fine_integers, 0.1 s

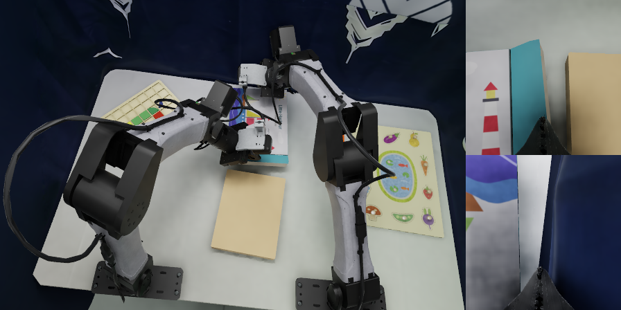R 561 -29 40, 40 29 -87, 90 4 43, 0. L 309 -20 71, -4 -69 -72, -100 7 -1, 0. Camera -13 22 793, 41 2 -91, 8 -100 1
56068,-2903,4016,19657,21794,7664,0,30912,-2009,7135,16970,-18321,6935,0

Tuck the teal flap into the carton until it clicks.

56247,-3025,2966,19554,21710,7838,1,30858,-1705,4697,17379,-18121,6748,0
